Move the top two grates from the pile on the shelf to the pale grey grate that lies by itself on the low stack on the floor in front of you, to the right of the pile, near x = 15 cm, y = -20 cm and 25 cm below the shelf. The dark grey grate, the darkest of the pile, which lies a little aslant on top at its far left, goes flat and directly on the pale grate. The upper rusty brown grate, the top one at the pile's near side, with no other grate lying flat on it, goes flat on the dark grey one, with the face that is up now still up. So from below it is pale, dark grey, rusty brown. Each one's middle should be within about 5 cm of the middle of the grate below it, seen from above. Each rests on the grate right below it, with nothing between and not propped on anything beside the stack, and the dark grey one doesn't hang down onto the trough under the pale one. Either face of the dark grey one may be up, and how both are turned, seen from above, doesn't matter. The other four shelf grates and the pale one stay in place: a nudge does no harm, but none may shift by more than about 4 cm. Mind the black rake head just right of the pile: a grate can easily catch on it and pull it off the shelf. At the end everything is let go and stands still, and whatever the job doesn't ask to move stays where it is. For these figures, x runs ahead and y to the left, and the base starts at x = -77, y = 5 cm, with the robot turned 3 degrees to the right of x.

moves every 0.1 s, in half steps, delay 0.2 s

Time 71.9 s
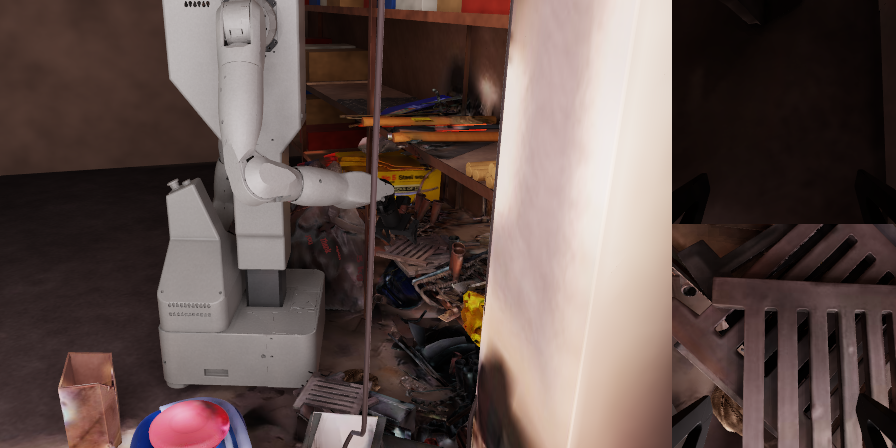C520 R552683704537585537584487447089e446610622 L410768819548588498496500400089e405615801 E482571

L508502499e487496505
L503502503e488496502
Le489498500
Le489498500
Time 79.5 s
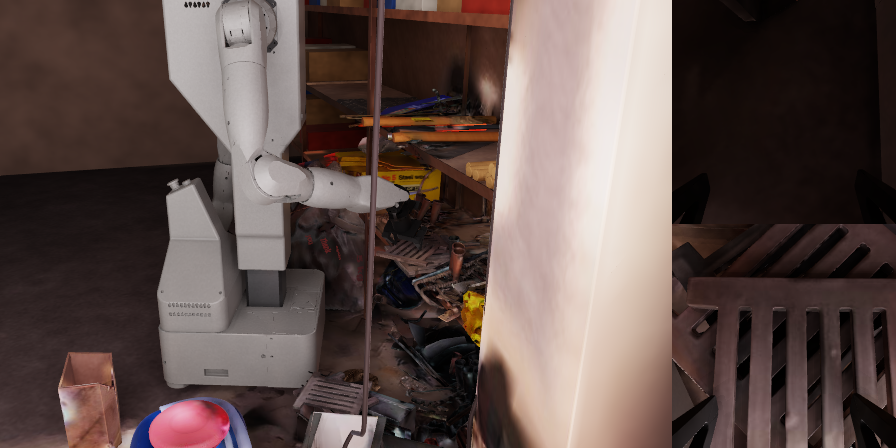C520 R556685701526585545585502448082e453609622 L412768819549587498496500400089e403614802 E482571

R495516498 L499504496e490498502
R496516500 Le490498502
R496516500 L504504499e489498500
R495516498 Le489498500
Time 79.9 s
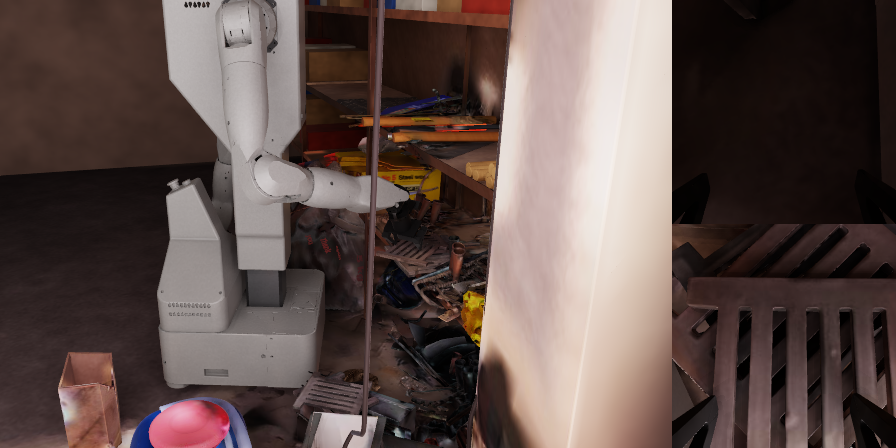C520 R556685701526585545585502448082e453609622 L410768818548588498496500400089e403614802 E482571

R496516500 Le490498502
R496516500 L501502497e488498502
R495516498 Le488498502
R495516498
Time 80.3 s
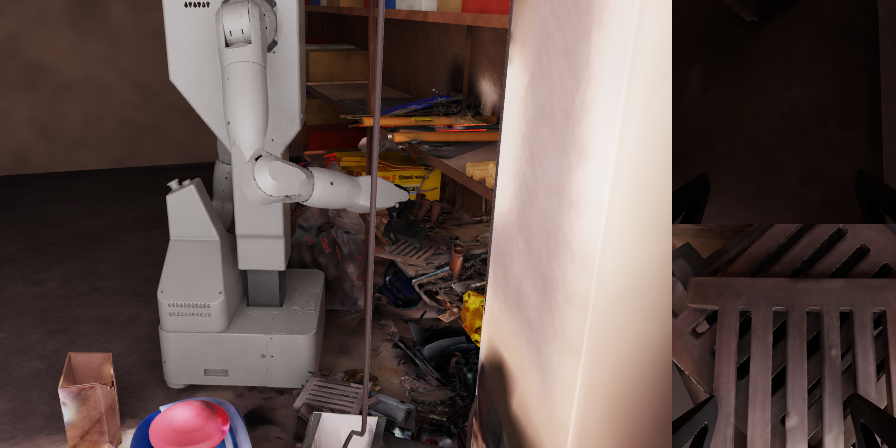C520 R556685701526585545585502448082e453609622 L410768818548588498496500400089e403614802 E482571

R496516500 L494504496
R496516500 L495504498
R495516498 L499504496e490498502
R496516500 L499504498e490498502
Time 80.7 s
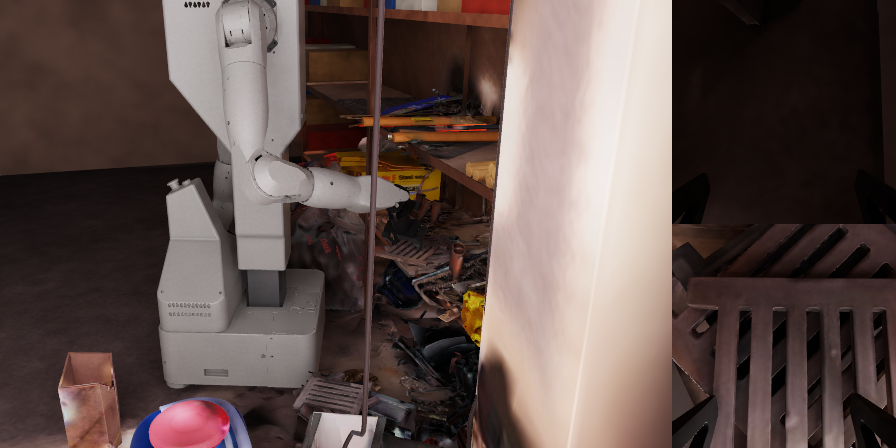C520 R556685701526585545585502448082e453609622 L411768819549587498496500400089e403614802 E482571

R496516500 Le490498502
R496516500 L504504500e490498502
R496516500 L504504499e490498502
R496516500 L501502497e487498500
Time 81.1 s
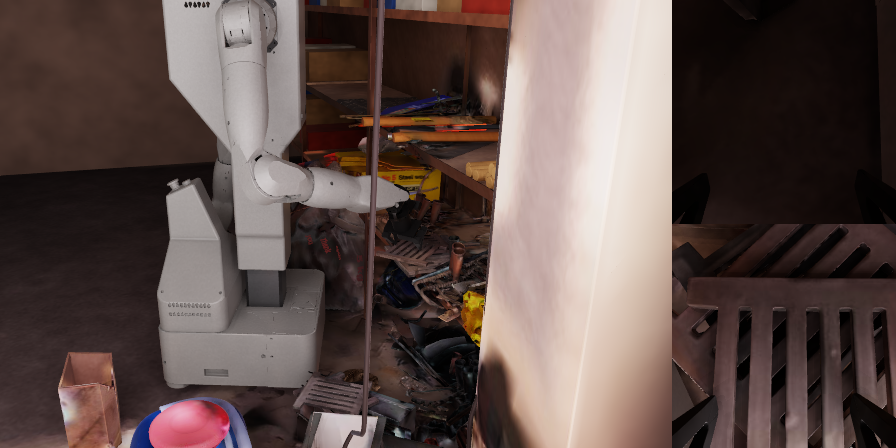C520 R556685701526585545585502448082e453610622 L410768818548588498496500400089e403614802 E482571

R495516498 Le487498500
R496516500
R496516500 L494504496
R496516500 L495504498
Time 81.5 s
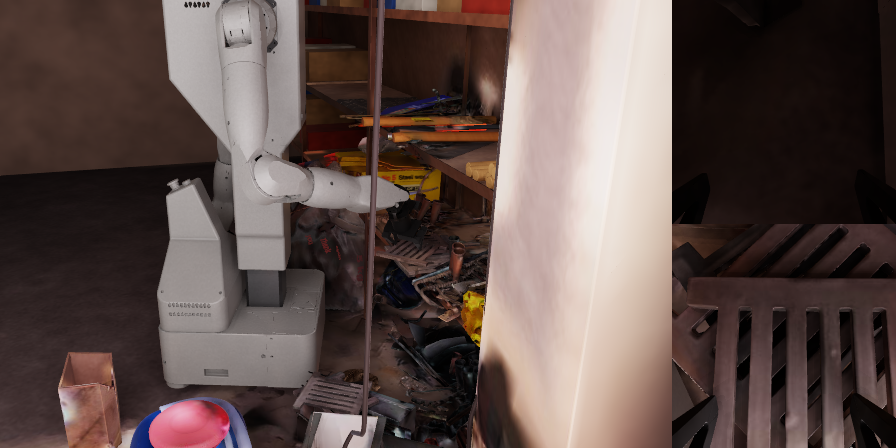C520 R556685701526585545585502448082e453610622 L411768819549587498496501400089e403614802 E482571

R495516498 L499504496
R495516498 L498504494e491498503
R496500495 L499504496e492498507
R496486489 L503504501e493498505
R491486493493502494508 L509504501e493500503
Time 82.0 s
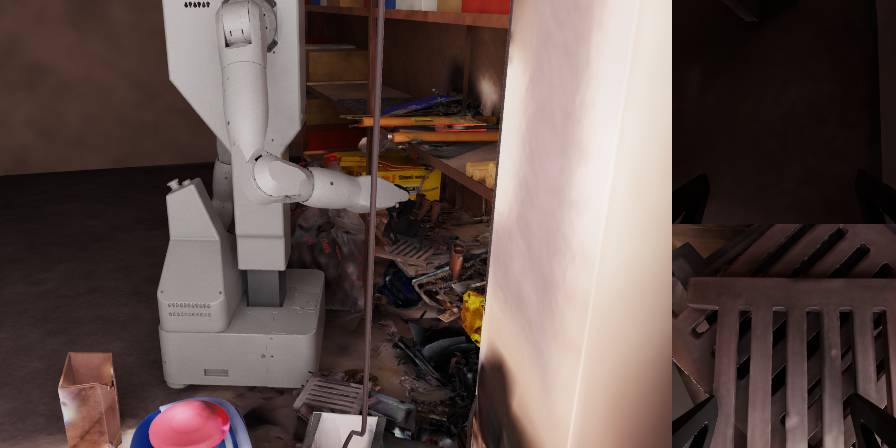C520 R556685701526585545585502448082e453609622 L409768817548588497496499400089e403614802 E482571

R487492500491500486508 L507502506e491498503
R481506501489500487506 L503502501e491498503
R474514505493500492500
R480514503494500496500 L497504497
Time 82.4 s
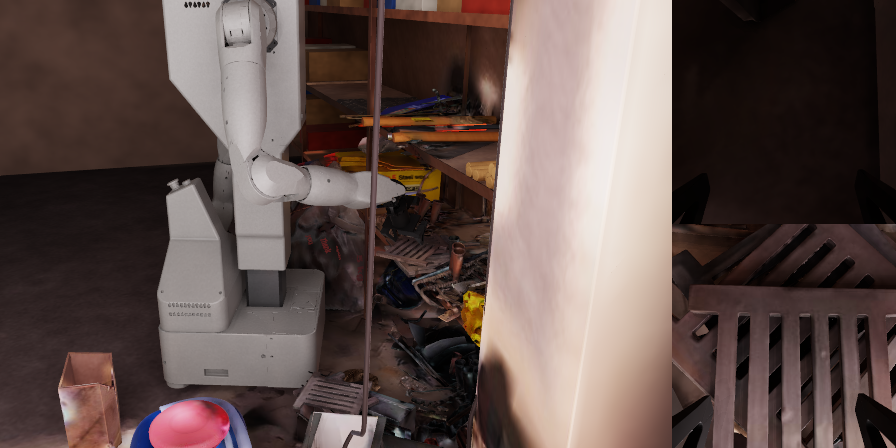C520 R556681701532585541585493447089e451609621 L411768818548588498496500400089e403614802 E482571

R489514500
R497514499 L501504497e490498502
R500514496 Le489498504
R504514492 Le489498504
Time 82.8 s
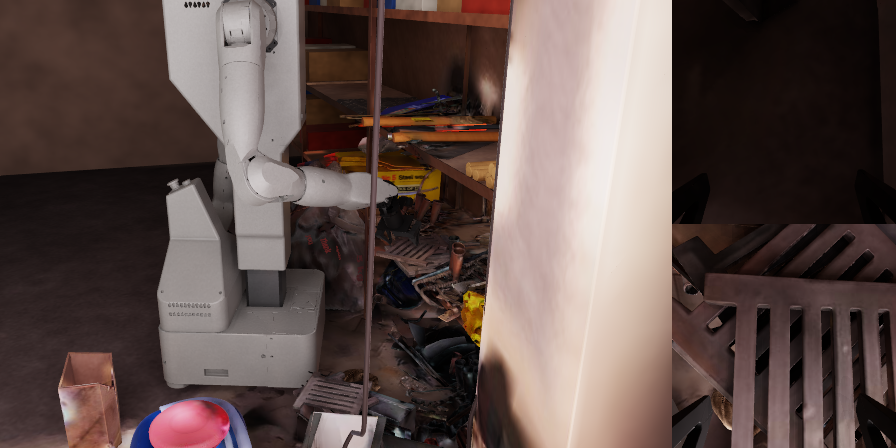C520 R553683702534586538585489448089e448610621 L410768818548588498496500400089e403614803 E482571

R502510493 L504502499e490498502
R500508496 Le488498502
R499506498
R499506498 L494502496
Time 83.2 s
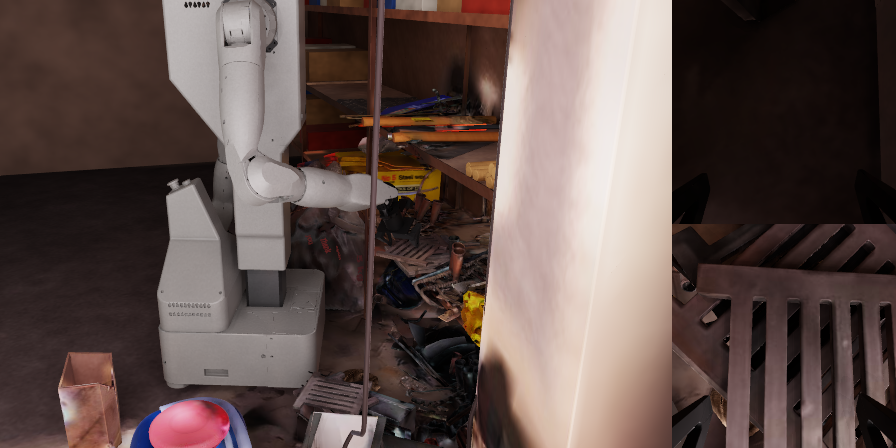C520 R553685701534586538585489448089e448610621 L411768819548587498496500400089e403614803 E482571

R499506498 L495504498
R499506498 L497504497
R499504498 L500504496e490498502
R500504500 L503502497e489498504
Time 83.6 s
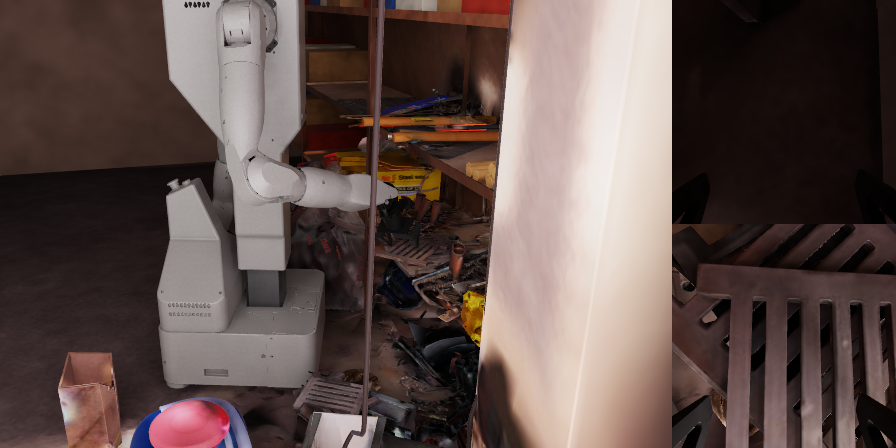C520 R553685701534586538585489448089e448610621 L410768819548588498496500400089e403614803 E482571

Le489498504
L499504496
L494504496
R499504498 L497504497e490498502
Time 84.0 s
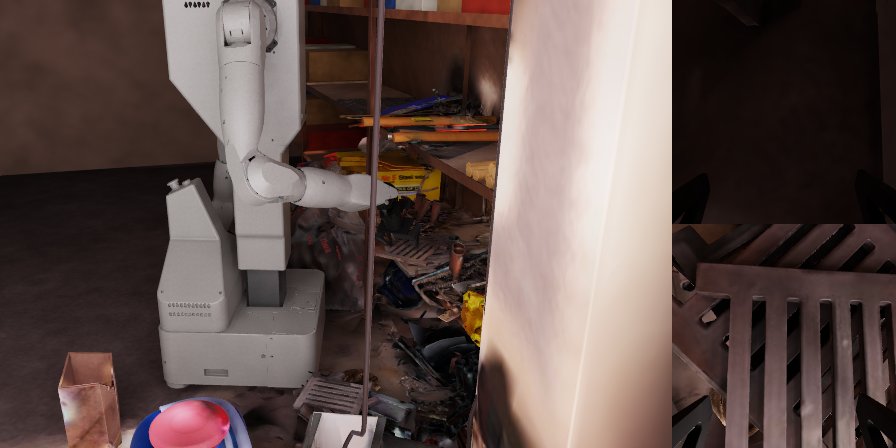C520 R553685701534586538585489448089e448610621 L411768818549587498496500400089e403614803 E482571

R498504501
Le491498503
L506504500e493498503
L506504500e490498502
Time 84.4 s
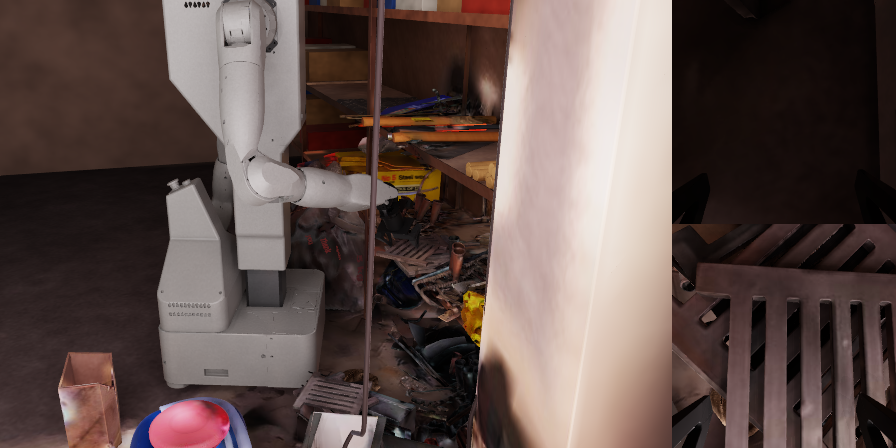C520 R553685701534586538585489448089e448610621 L410768818548588498496500400089e403614803 E482571

L504502500e490498502
Le488498502
L496502500
L492504496
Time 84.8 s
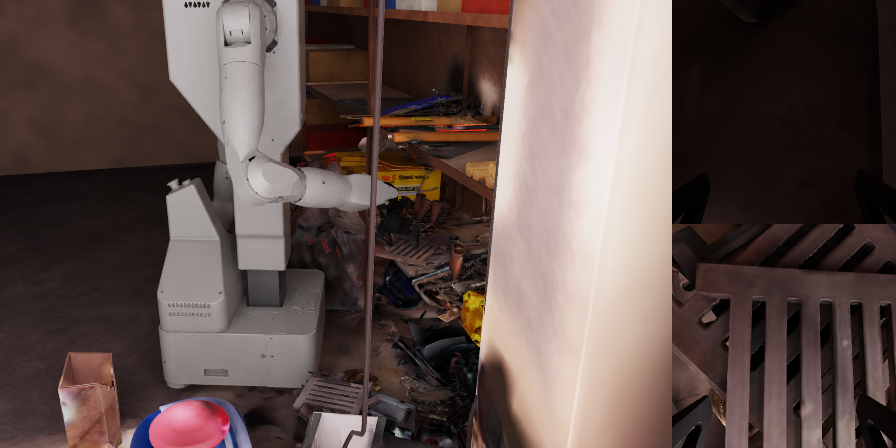C520 R553685701534586538585489448089e448610621 L412768819549587499496501400089e403614803 E482571

L494504496
L499504496e491498503
L500504496e489498504
Le491498503
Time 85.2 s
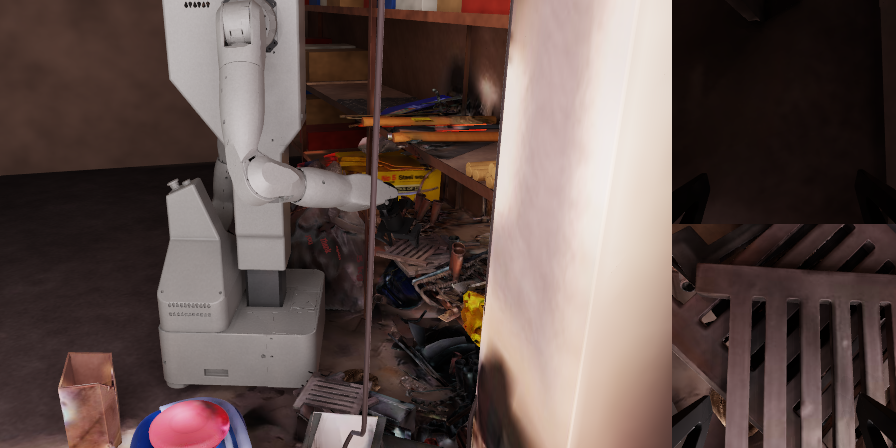C520 R553685701534586538585489448090e448610621 L410768819548588498496500400089e403614803 E482571

L506502500e490498502
L507502497e490498502
hold
L492504496
